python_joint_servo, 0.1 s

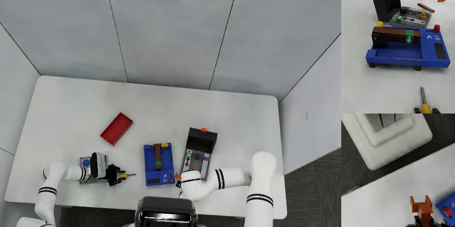R joints 66 96 -145 -113 -118 -91 125, 214 -80 115, 8 0 -100, 39 92 3, 14. L joints -7 -100 94 62 98 72 -79, 269 200 18, 14 -64 -76, -98 -20 -1, 25. Camera 53 -22 1323, 37 2 -93, 6 -100 0
right.servo_j([1.157, 1.684, -2.526, -1.969, -2.061, -1.596, 2.175])
right.gripper.move(0.014)
left.servo_j([-0.116, -1.753, 1.634, 1.090, 1.718, 1.262, -1.384])
left.gripper.move(0.025)

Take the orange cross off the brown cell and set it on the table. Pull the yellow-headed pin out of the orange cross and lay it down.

right.servo_j([1.054, 1.624, -2.523, -2.042, -2.048, -1.594, 2.222])
right.gripper.move(0.000)
left.servo_j([-0.114, -1.755, 1.636, 1.093, 1.722, 1.260, -1.387])
